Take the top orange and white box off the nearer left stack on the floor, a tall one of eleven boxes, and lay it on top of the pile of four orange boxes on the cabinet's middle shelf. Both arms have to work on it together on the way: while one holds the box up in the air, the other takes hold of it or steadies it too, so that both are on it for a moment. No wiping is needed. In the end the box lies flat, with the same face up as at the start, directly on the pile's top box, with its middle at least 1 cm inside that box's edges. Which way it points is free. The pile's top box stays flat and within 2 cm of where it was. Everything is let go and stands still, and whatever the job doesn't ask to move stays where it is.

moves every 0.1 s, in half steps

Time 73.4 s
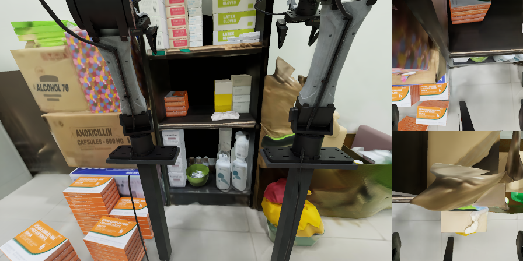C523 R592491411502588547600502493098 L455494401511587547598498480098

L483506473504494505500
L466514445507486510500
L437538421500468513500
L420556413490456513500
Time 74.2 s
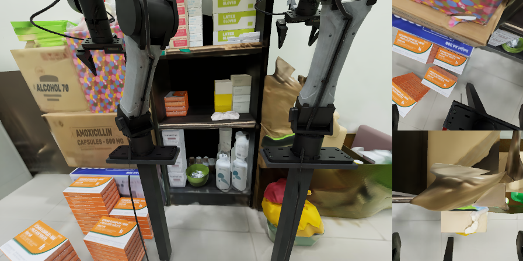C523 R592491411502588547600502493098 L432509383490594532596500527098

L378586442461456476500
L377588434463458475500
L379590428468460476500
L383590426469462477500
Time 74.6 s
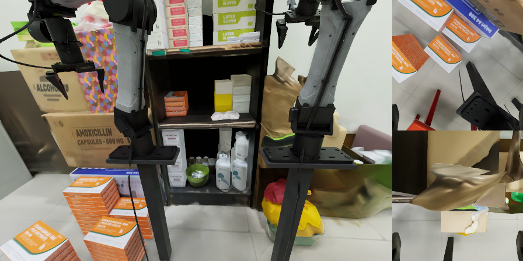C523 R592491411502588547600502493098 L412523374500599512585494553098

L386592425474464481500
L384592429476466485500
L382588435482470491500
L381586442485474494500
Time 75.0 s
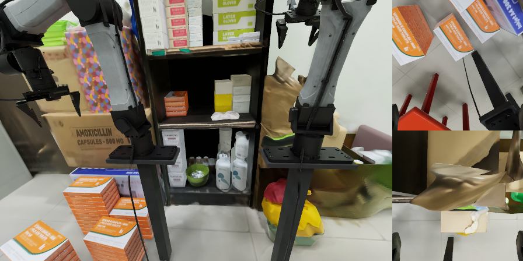C523 R592491411502589547600502493098 L394540364511599501572491568098

L399574455490478497500
L419562465492484497500
L454532481496490499500
L478510489497494500500
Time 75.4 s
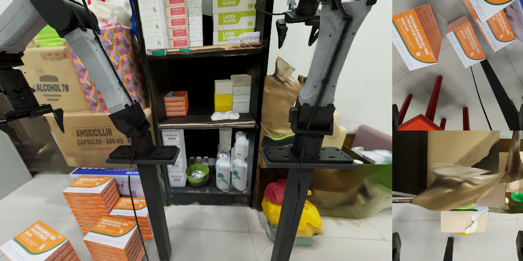C523 R592491411502589547600502493098 L382550360511599499567493574098

L498498493
L502496494
L505496494498496496500
L508496493496496495500
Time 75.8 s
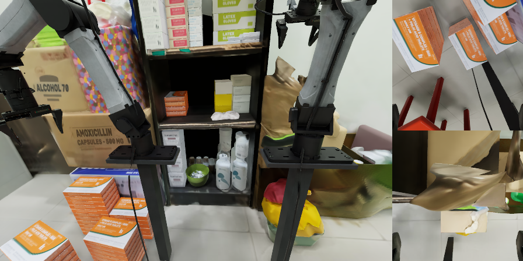C523 R592491411502589547600502493098 L381550360510599499567494574098

L508496493498498493500
L509498494499498494500
L510500497
L508504499
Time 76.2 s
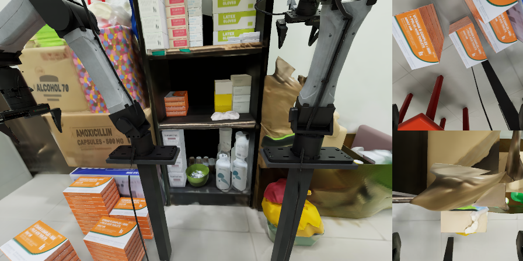C523 R592491411502589547600502493098 L381549359511599499566494575098

L506504502
L504504501
hold
hold
hold
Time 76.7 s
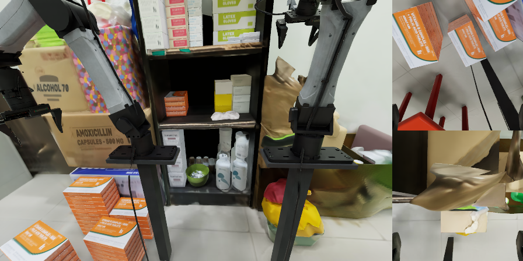C523 R592491411502589547600502493098 L382549359512599499566493575098

L463524493501496506477
L426548482502492514477
L391584466504486518487
L370606454505482521500
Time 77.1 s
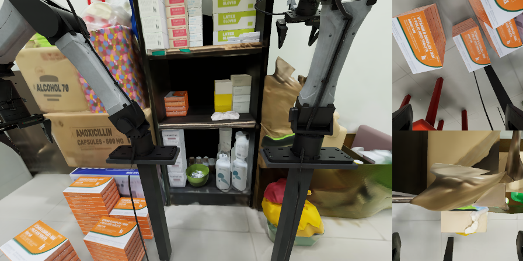C523 R592491411502589547600502493098 L374559355512599499562493578075

L366620446503482522500
L369626445505482524500
L382630448504484525500
L386634448504486525500
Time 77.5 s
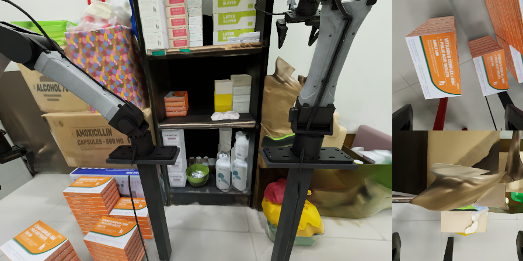C523 R592491411502589547600502493098 L359582346508600501553495584075

L402642455503486522500
L412650457503488520500
L431640472504490515500
L446626482503492512500
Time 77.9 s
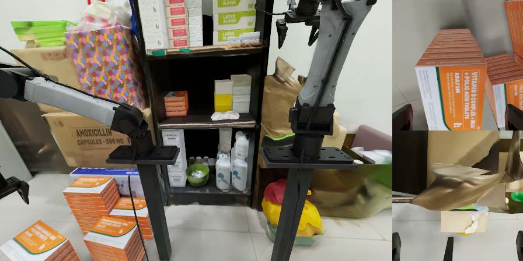C523 R592491411502589547600502493098 L351607339505600502548496588075

L456592495503496512500
L462568504502498511500
L468534506502500511500
L471514506503500510500
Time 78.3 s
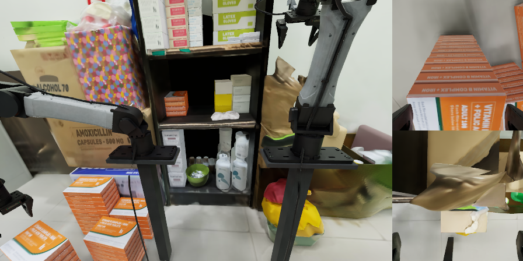C523 R592491411502589547600502493098 L348619339504600502546497588075

L476502505503500510500
L478500506504500508500
L482502507502500507500
L485502506502500507500
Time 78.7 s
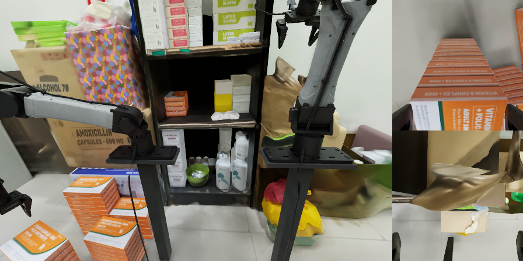C523 R592491411502589547600502493098 L347619339502600502546497589075

L486502505
L492502504
L498502503
hold
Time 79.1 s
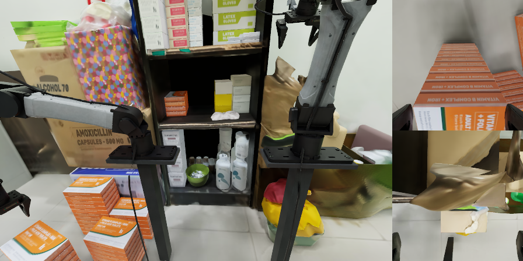C523 R592491411502589547600502493098 L345619339500600503546498589075

hold
L504502501
L504502501
L504502501
L504502501
L506502499
L504502498
L504502501
L504502501
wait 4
L501518498500502497500
L497534498
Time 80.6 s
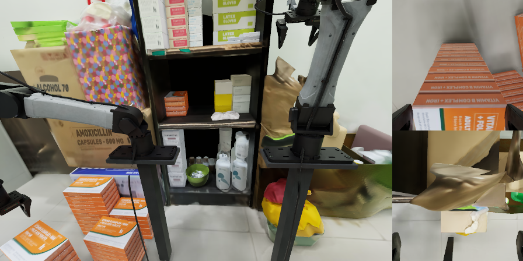C523 R592491411502589547600502493098 L346620339500600503546497589075

L494546498
L492544497
L490524493
L485506486500502507500
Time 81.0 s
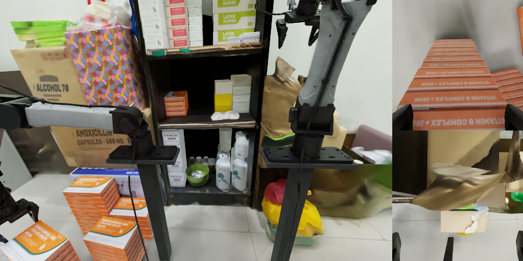C523 R592491411502589547600502493098 L349629339504600504546495589075

L495492476498500509500
L512490467498498509500
L531486458498496506500
L527472453498496509500
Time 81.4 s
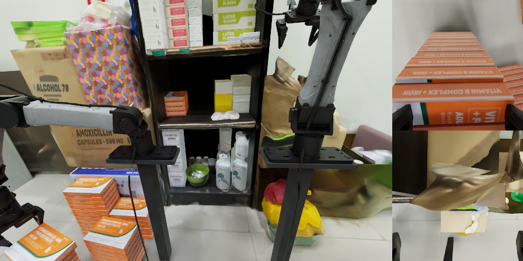C523 R592491411502589547600502493098 L355632337505600504544494589075

L515464456497496510500
L500460463496498512500
L469438467484500518500
L446414465472504524500
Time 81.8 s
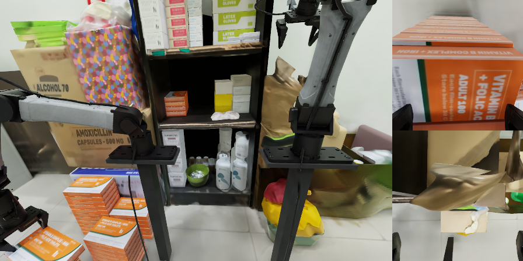C523 R592491411502589547600502493098 L362630333506600503542495591075

L455398484455510531500
L470390503440516538500
L503412530431520539500
L514436535427520541500
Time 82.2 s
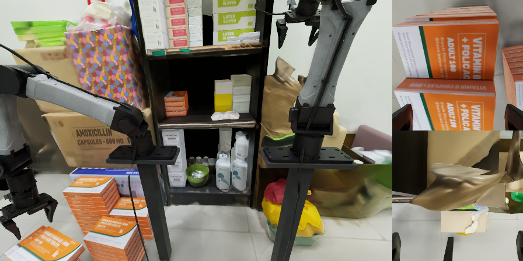C523 R592491411502589547600502493098 L369620337497598479551519584075

L523458519428514546500
L522466504431510553500
L514464495436508560500
L505464496441506566500
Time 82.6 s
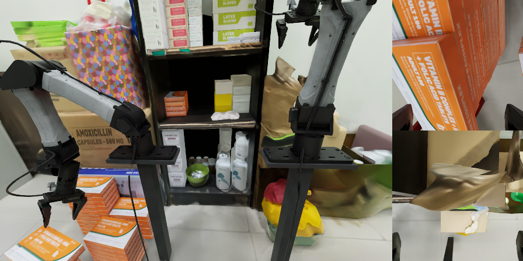C523 R592491411502589547600502493098 L383620340482586452557549566075

L509474494446506567500
L523484492451504563500
L530484487452502564500
L526478485454500568500
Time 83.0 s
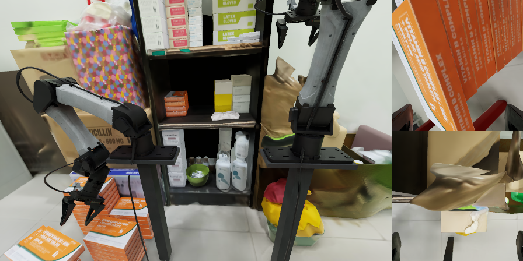C523 R592491411502589547600502493098 L394624339463567436550572547075

L534484478456500569500
L551492468455500564500
L548498459460492555500
L531500458465486551500
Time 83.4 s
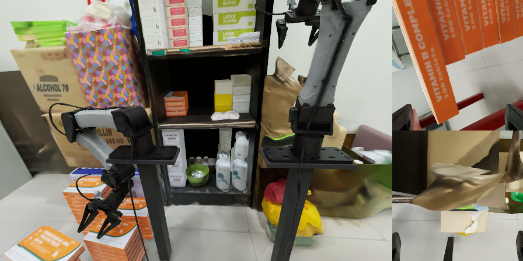C523 R592491411502589547600502493098 L408630333452545425539588528075

L491490468478478551500
L474488471485474546500
L474480481489480534500
L482478487491486526500
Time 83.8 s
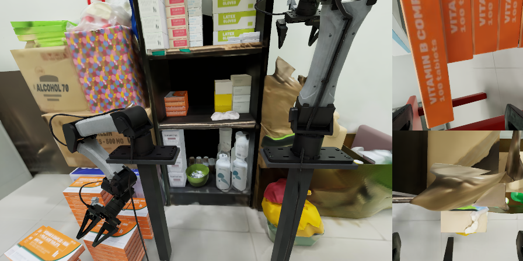C523 R592491411502589547600502493098 L407632329452534419523594526075

L490476493491492518500
L491480496492494514500
L490482497494496515500
L488482499495496514500
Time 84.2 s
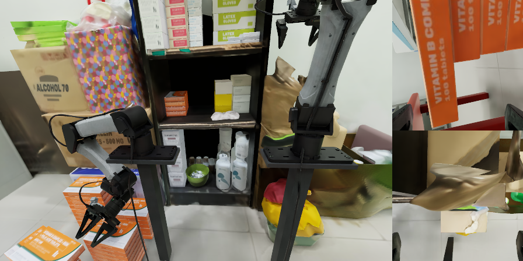C523 R592491411502589547600502493098 L407631329452531418520595524075

L491484498494496511500
L494488498495498506500
L494494501
L494496501
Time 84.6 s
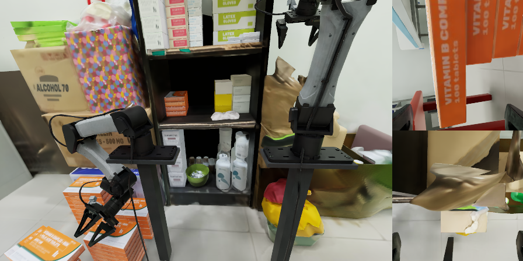C523 R592491411502589547600502493098 L406630329452527416515596523075

hold
hold
hold
hold
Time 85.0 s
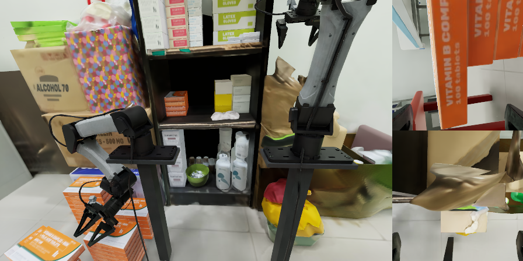C523 R592491411502589547600502493098 L406630329452527416515596522075

L501498486494490498500
L499496472487482498500
L491496458484472501500
L485494454485468504500
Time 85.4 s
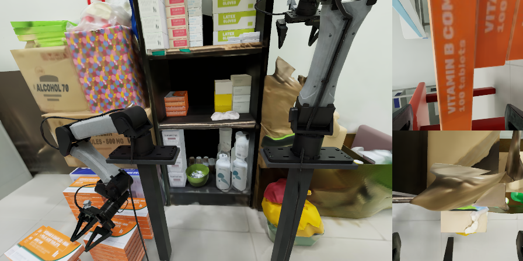C523 R592491411502589547600502493098 L405630324461523411511597520075

L484494458486470502500
L485492464489474502500
L482490474492482501500
L481490481493486502500
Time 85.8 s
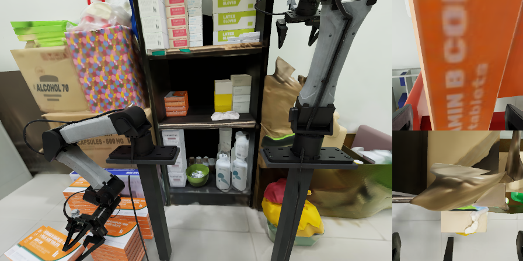C523 R592491411502589547600502493098 L404630318474518405507598516075

L484492491496492502500
L487492498
L489492502
L489492502
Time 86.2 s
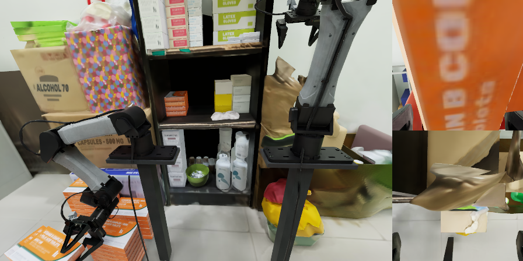C523 R592491411502589547600502493098 L404630317477516404508599515075

L488492503
L486492502
L489492502
L492496501
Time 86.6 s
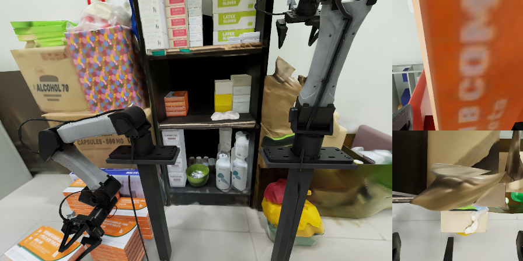C523 R592491411502589547600502493098 L403629318477516404507599515075

hold
hold
hold
L500500500500500500460
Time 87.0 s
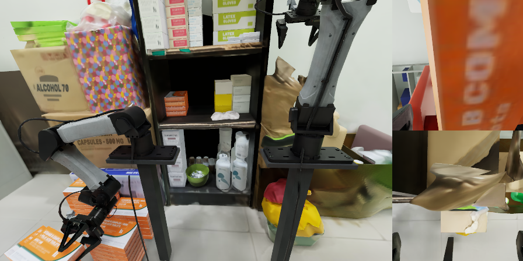C523 R592491411502589546600502493098 L403629318477516404507599515066

L500500500500500500460
L500500500500502500461
L500500500500500500481
L502500501500500500490
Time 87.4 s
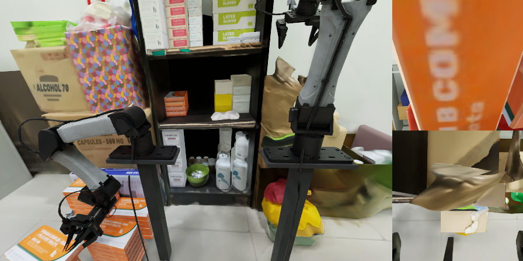C523 R592491411502589546600502493098 L402629318477515404506599514023

L504504501501502498494
L502504501501502498494
L502502501501502498494
L504504501501500498504
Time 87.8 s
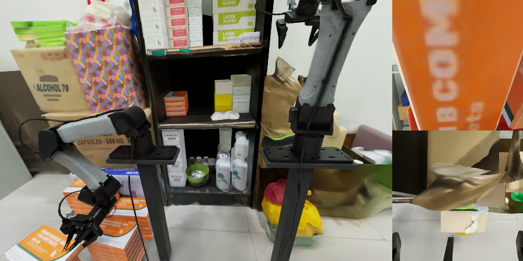C523 R592491411502589546600502493098 L402629318477515404506599514023

L504504501
L504504501
hold
hold
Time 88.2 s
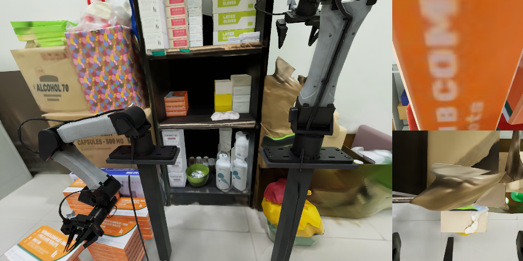C523 R592491411502589546600502493098 L403629318477516404506599515023

hold
hold
hold
hold
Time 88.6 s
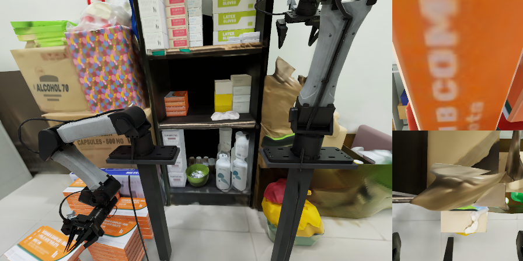C523 R592491411502589546600502493098 L403629318477516404506599515023

hold
L492476501502502494500
L488454503501502488500
L470408507500506480500
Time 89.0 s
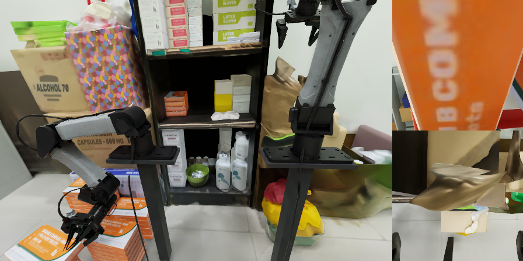C523 R592491411502589546600502493098 L403625318477518404511598516023

L449376515499508477500
L436358522499512472500
L431356529497516463500
L439362539496522452500
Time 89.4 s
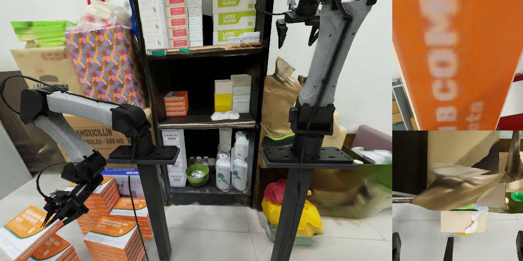C523 R592491411502589546600502493098 L392601321474521406523596516023

L451368546492528440500
L464370553490532430500
L470372557488536426500
L483378560484540424500
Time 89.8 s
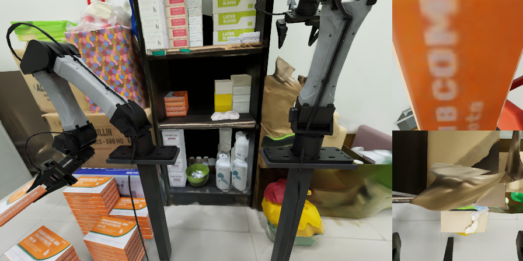C523 R592491411502589546600502493098 L384577329465527411549587507023

L489384562484544424500
L505398561483548423500
L513408560481548421500
L523420559480552423500
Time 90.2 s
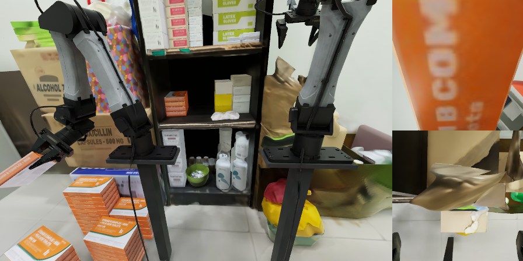C523 R592491411502589546600502493098 L381556339453535419571569489023

L529428559480552423500
L538434556482554427500
L544440555482556430500
L548444556484558434500
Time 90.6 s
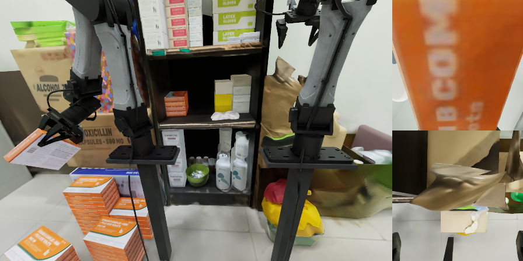C523 R592491411502589546600502493098 L385544348444546431582545464023

L552446558488560436500
L556452559490562440500
L562454558491564441500
L571462555496564442500
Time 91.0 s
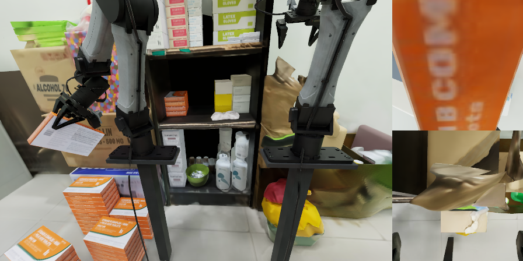C523 R592491411502589546600502493098 L391535357439560448575524439023

L580466554497564443500
R485494479503488502500 L588470553503564445500
R471488459508476503500 L595474553508564446500
R442482450516456505500 L604478552513564445500
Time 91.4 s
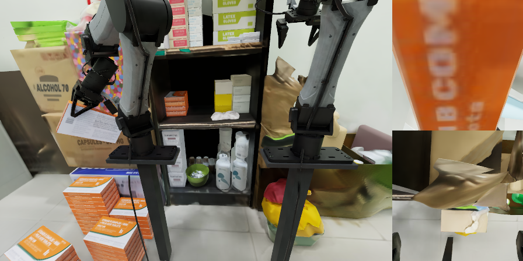C523 R591491408499588548600502498098 L402530366441575471557513419023

R419478445525442503500 L610480554516562445500
R401480462529432504500 L617482554522560444500
R398486477531428505500 L623482556524558443500
R398486494532426504500 L628480555528554441500
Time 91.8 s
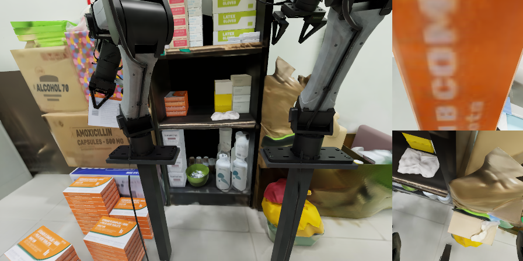C523 R578488401483581556596502527098 L416528375456590496534512407023

R402486502536426505500 L632478558532550439500
R402480502539426504500 L636474558536546437500
R403476500542426504500 L638470562538544436500
R402472495544426505500 L642464563537542433500
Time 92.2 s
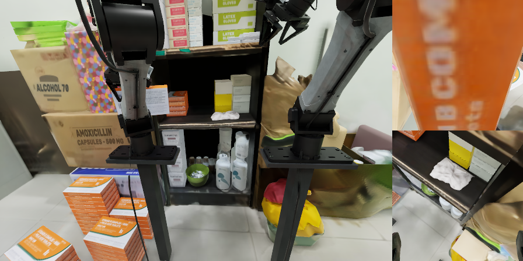C523 R563488400462572558581497558098 L434526383483597518516520403023

R403472490545428506500 L643458566540538430500
R405472484547428507500 L641452565539536427500
R405470480548428509500 L642448563538534426500
R410468473548430509500 L644442562536536425500
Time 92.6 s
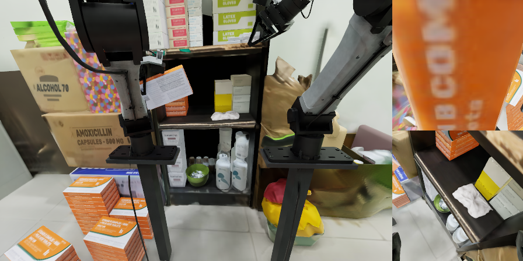C523 R549486397441561554558485580098 L453524391518593531507531405023

R411466469550430510500 L644438562536538422500
R414466461552430511500 L637436557536538422500
R418468456550430512500 L635436553534542423500
R424472451548434513500 L631446535530546425500
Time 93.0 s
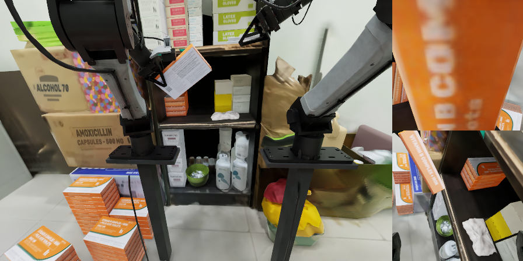C523 R536483390423548543531469590098 L472520399552578536501541409023

R429474445546436515500 L626452521526548427500
R440476446541444515500 L608460508522546437500
R451478451536452515500 L596464499522542444500
R464480461528462513500 L574470495518536456500
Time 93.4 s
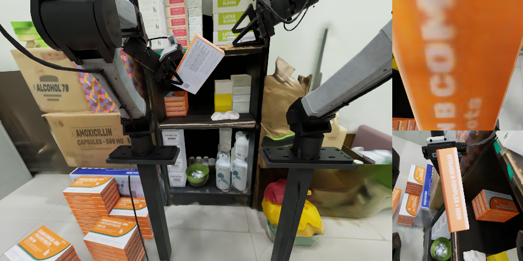C523 R528482382412538529509455589098 L487520400575560527494547412023

R471486466520468510500 L557476490515528464500
R482486474514478508500 L539472494513520472500
R487490480510484507500 L527472497511514478500
R492492487508490506500 L520472500509512482500
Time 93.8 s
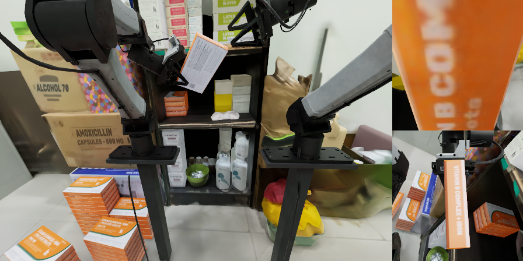C523 R526481380409535524503450586098 L492520399581554523492549413023

R494492488505492506500 L518474499507510483500
R494492488504492505500 L517476497508510486500
R494492488504494505500 L515476496508508486500
R494494491502494504500 L512480497506508489500
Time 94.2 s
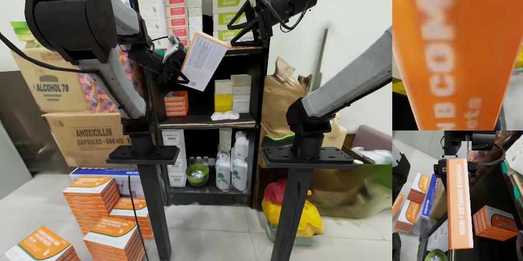C523 R525480379408534522502448586098 L493518400583550523492551415023

R498496493 L510486497504506491500
R497498498 L507492498502504494500
R500500500 L504494498
hold
